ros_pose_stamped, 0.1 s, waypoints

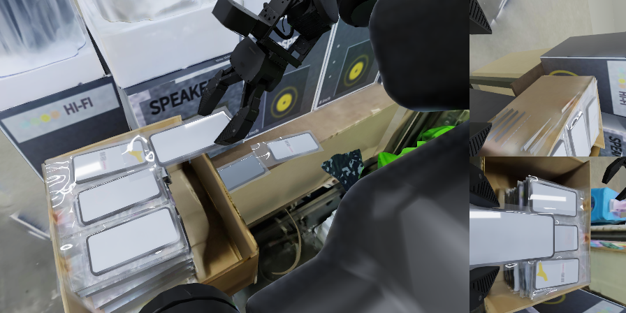R 387 60 367, 5 64 -77, 100 -8 0, 79. L 265 548 254, 71 -42 -57, -49 -87 4, 108. Camera 15 210 778, 55 -29 -78, -50 -87 -2
right_pose: {position: {x: 0.3866, y: 0.0602, z: 0.3666}, orientation: {x: -0.691, y: -0.637, z: -0.252, w: 0.231}}
right_gripper: {position: 0.0792}
left_pose: {position: {x: 0.2648, y: 0.5484, z: 0.2537}, orientation: {x: 0.859, y: -0.216, z: 0.445, w: 0.133}}
left_gripper: {position: 0.1078}

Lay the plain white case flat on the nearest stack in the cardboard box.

right_pose: {position: {x: 0.3246, y: 0.1796, z: 0.3441}, orientation: {x: -0.676, y: -0.654, z: -0.246, w: 0.236}}
right_gripper: {position: 0.0755}
